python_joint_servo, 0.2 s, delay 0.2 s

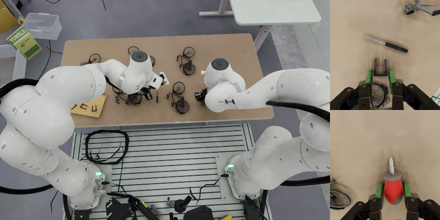R joints 57 -15 -33 -157 -15 143 40, 347 -239 19, 0 -1 -100, -1 -100 1, 33. L joints -36 6 -2 -133 0 139 31, 397 81 23, -1 0 -100, -94 -34 1, 26. Camera -143 4 1028, 41 -2 -91, -5 -100 0
right.servo_j([1.003, -0.270, -0.573, -2.739, -0.263, 2.494, 0.698])
right.gripper.move(0.033)
left.servo_j([-0.635, 0.102, -0.042, -2.325, 0.003, 2.428, 0.540])
left.gripper.move(0.026)

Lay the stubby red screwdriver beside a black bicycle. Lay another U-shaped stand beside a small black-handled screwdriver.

right.servo_j([1.005, -0.264, -0.573, -2.737, -0.260, 2.497, 0.698])
right.gripper.move(0.048)
left.servo_j([-0.635, 0.121, -0.042, -2.329, 0.010, 2.455, 0.540])
left.gripper.move(0.036)
